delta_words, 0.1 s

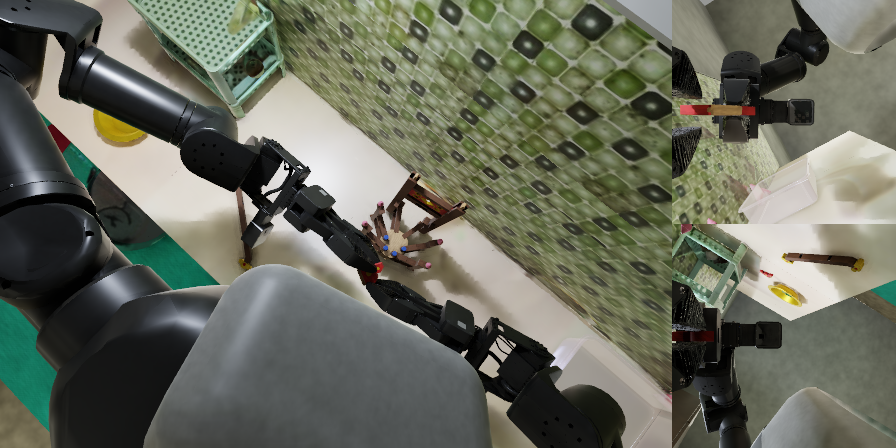R 62 597 -11, -87 13 48, -33 -87 -37, 8. L 59 585 26, 74 1 -67, 33 87 37, 21. Camera 851, 0 99 15, 100 0 0

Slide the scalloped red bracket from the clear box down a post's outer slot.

R right 0 close 8 L right 3 up 2 near 4 tipaway 0 close 1
